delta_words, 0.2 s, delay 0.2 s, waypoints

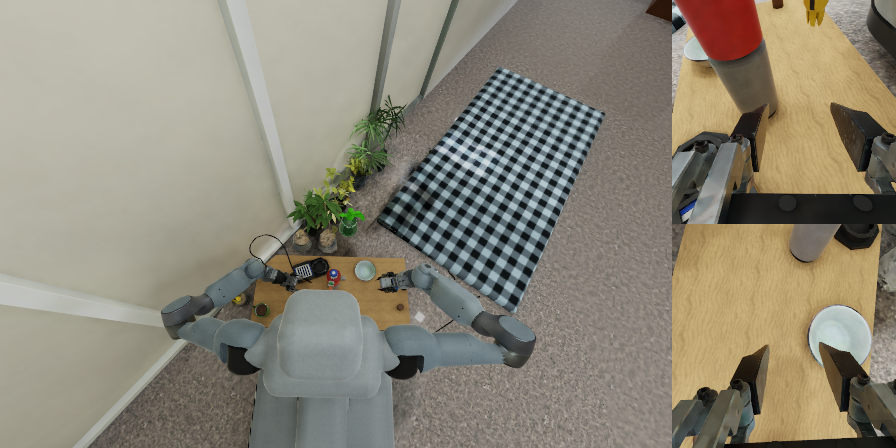R 229 1318 294, -47 88 9, -18 -19 96, 42. L -107 1362 286, 84 52 -17, -25 9 -96, 49. Camera 1557, 2 91 42, 100 -2 0

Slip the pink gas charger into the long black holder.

R right 110 down 47 away 17 tipaway 2 ccw 14 tipright 19 open 1 L left 78 down 53 near 62 tipaway 8 cw 19 tipleft 18 close 25
